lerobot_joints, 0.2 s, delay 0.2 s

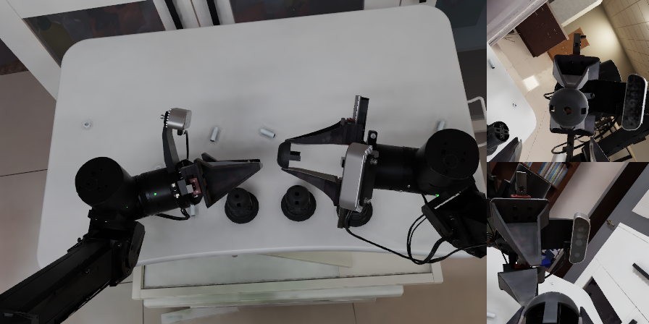R joints 35 102 52 64 -51 -23, 301 51 190, 10 99 11, 83 -14 53, 35. L joints -7 78 32 59 67 -61, 291 106 179, 27 -96 4, -49 -10 86, 49. Camera 0 11 849, 40 14 -90, 5 -99 -13
{"right_j1.pos": 34.9, "right_j2.pos": 101.7, "right_j3.pos": 52.2, "right_j4.pos": 64.2, "right_j5.pos": -51.4, "right_j6.pos": -23.2, "right_grip.pos": 40, "left_j1.pos": -7.3, "left_j2.pos": 77.9, "left_j3.pos": 31.7, "left_j4.pos": 59.3, "left_j5.pos": 66.7, "left_j6.pos": -61.3, "left_grip.pos": 56}

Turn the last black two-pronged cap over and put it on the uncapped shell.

{"right_j1.pos": 36.6, "right_j2.pos": 107.7, "right_j3.pos": 50.8, "right_j4.pos": 78.0, "right_j5.pos": -48.0, "right_j6.pos": -15.4, "right_grip.pos": 0, "left_j1.pos": -7.4, "left_j2.pos": 77.9, "left_j3.pos": 31.7, "left_j4.pos": 59.3, "left_j5.pos": 66.8, "left_j6.pos": -61.3, "left_grip.pos": 57}
